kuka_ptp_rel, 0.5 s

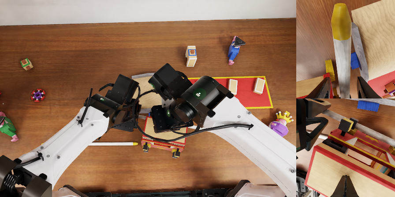R joints 41 89 80 -69 -10 33, 220 -17 193, 2 26 -96, 16 -95 -25, 0. L joints -30 89 55 -37 10 -105, 276 65 91, 18 -31 -93, 94 -22 25, 30. Camera 66 30 793, 36 -1 -93, -3 -100 0

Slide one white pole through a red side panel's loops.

R: PTP_REL {A1 0.21, A2 -0.36, A3 3.25, A4 -1.02, A5 -0.40, A6 0.27}
L: PTP_REL {A1 0.41, A2 -1.25, A3 1.04, A4 -2.39, A5 0.17, A6 0.39}
L: GRIP(31.6)
